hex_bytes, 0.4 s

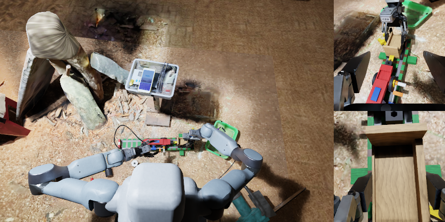R 124 1472 373, -50 87 -3, -2 3 100, 57. L -59 1252 287, 79 51 34, 31 15 -94, 69. Camera 1568, 0 92 40, 100 0 0

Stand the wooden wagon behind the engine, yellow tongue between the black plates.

879800841800800800D948008008008008008004FA
